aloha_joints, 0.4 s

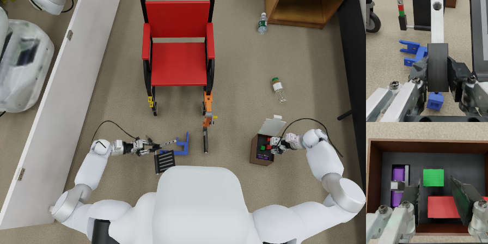R joints -22 30 -37 53 18 20 -58, 409 -416 116, 7 49 -87, 99 -13 1, 34. L joints 52 -49 -3 -62 -24 -29 67, 371 175 149, 18 -92 -36, -98 -19 -1, 22. Camera 45 21 1440, 35 2 -94, 6 -100 0
[0.909, -0.860, -0.051, -1.077, -0.411, -0.507, 1.174, 0.22, -0.380, 0.532, -0.649, 0.932, 0.307, 0.357, -1.017, 0.33]

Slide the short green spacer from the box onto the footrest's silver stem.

[0.909, -0.860, -0.051, -1.077, -0.411, -0.507, 1.174, 0.00, -0.386, 0.562, -0.656, 0.905, 0.297, 0.364, -1.008, 0.00]
